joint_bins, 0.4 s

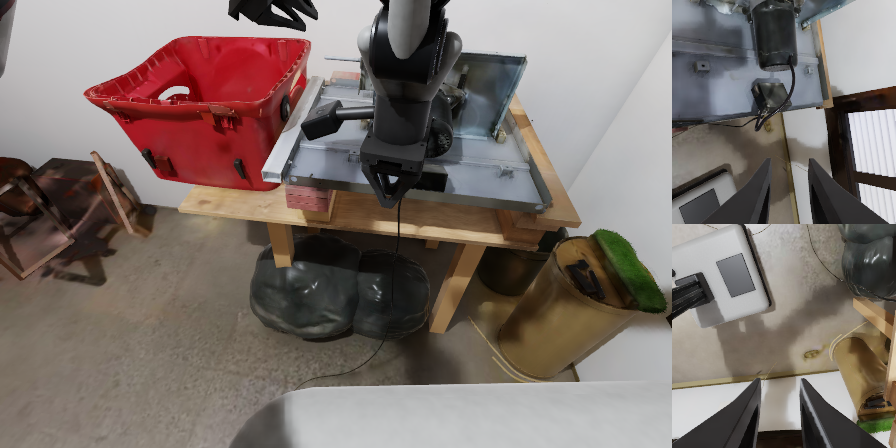R joints -94 30 -70 -108 74 85 -22, 392 -12 350, 0 0 -100, 95 -31 0, 24. L joints -89 30 -51 -48 116 74 -6, 606 97 499, 33 -69 -65, -28 -72 63, 23. Torso joints 707. Base. Camera 62 63 629, 70 -1 -71, -2 -100 0

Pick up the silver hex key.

128 128 128 128 128 128 128 68 128 128 128 128 128 128 128 69 128 143 131 129
